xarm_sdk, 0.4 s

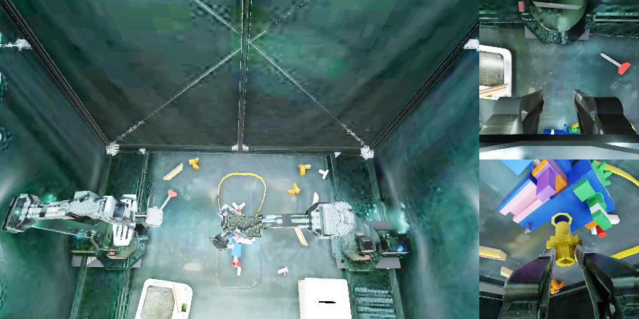R 64 -18 119, 25 -23 -94, 67 75 0, 18. L 2 337 277, 1 -8 -100, 100 2 1, 33. Camera -226 20 1231, 44 -2 -90, 1 -100 2
right.set_servo_cartesian([63.9, -17.9, 118.5, -179.7, 20.1, 138.3])
right.set_gripper_position(293)
left.set_servo_cartesian([2.3, 336.7, 277.2, 179.7, 4.8, 90.9])
left.set_gripper_position(543)

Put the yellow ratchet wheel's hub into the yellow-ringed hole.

right.set_servo_cartesian([63.9, -18.8, 114.5, -179.7, 20.1, 138.3])
right.set_gripper_position(0)
left.set_servo_cartesian([2.3, 336.8, 277.0, 179.7, 4.8, 90.9])
left.set_gripper_position(553)
